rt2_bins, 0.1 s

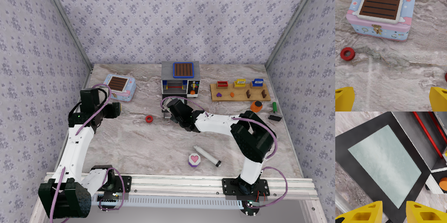R 356 -9 89, 76 14 -64, 58 -58 57, 22. L 297 313 194, 71 0 -71, -1 -100 -1, 69. Camera -167 13 906, 53 4 -85, 3 -100 -2

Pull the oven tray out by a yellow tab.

0 133 127 129 139 127 119 195 128 128 128 128 128 128 63
